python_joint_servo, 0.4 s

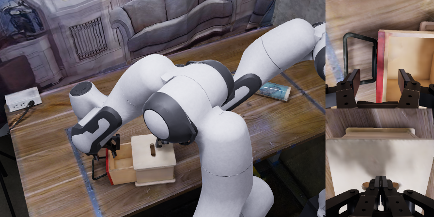R joints 24 24 24 -116 -8 147 116, 427 236 147, 5 19 -98, -95 32 1, 1. L joints 15 14 6 -131 -10 140 0, 486 420 112, -4 -10 -99, -29 -95 11, 50. Camera -324 591 1178, 62 -31 -72, -44 -90 0
right.servo_j([0.427, 0.412, 0.417, -2.016, -0.133, 2.569, 2.016])
right.gripper.move(0.001)
left.servo_j([0.260, 0.242, 0.101, -2.280, -0.167, 2.442, 0.001])
left.gripper.move(0.050)

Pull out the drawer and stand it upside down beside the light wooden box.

right.servo_j([0.432, 0.424, 0.410, -2.031, -0.141, 2.602, 2.023])
right.gripper.move(0.000)
left.servo_j([0.262, 0.301, 0.083, -2.296, -0.190, 2.521, 0.041])
